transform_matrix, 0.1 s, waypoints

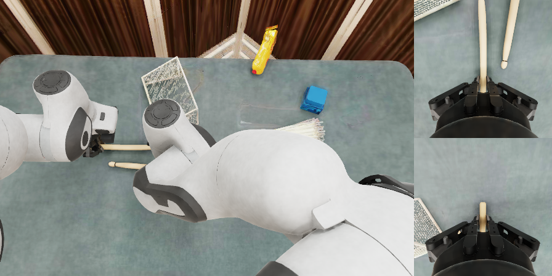R 463 74 22, -3 0 -100, -100 2 3, 15. L 517 302 25, -2 3 -100, -100 -5 2, 15. Camera 221 -18 852, 38 1 -92, 6 -100 2
right matrix: -0.019 -0.999 -0.030 0.463 -1.000 0.019 0.002 0.074 -0.001 0.030 -1.000 0.022; gripper: 0.015
left matrix: 0.047 -0.999 -0.020 0.517 -0.998 -0.048 0.032 0.302 -0.033 0.018 -0.999 0.025; gripper: 0.015

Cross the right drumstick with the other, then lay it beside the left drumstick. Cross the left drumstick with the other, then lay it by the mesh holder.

right matrix: -0.017 -1.000 -0.004 0.467 -1.000 0.017 -0.001 0.076 0.001 0.004 -1.000 0.023; gripper: 0.000
left matrix: 0.054 -0.999 0.004 0.521 -0.999 -0.054 0.001 0.298 -0.001 -0.004 -1.000 0.023; gripper: 0.000
